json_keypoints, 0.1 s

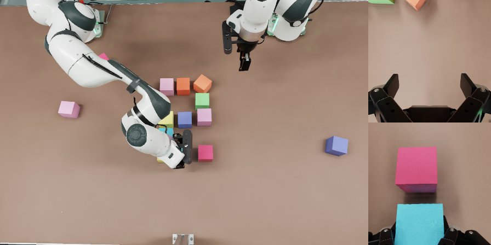R 652 16 29, -2 40 -92, 100 0 -2, 61. L 287 243 171, 0 -1 -100, -100 -2 0, 88. Camera 855 42 1027, -33 -3 -94, -1 100 -3
{"right": {"points": [654.1, -32.1, 139.3, 611.4, 15.7, 30.2, 692.1, 15.6, 28.4]}, "left": {"points": [287.7, 243.7, 291.5, 233.1, 241.7, 171.7, 341.4, 243.7, 171.2]}}

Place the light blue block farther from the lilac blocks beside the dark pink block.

{"right": {"points": [654.5, -31.3, 138.4, 599.8, 16.4, 28.5, 708.2, 18.1, 28.8]}, "left": {"points": [287.7, 243.7, 291.5, 233.0, 241.7, 171.7, 341.4, 243.7, 171.2]}}
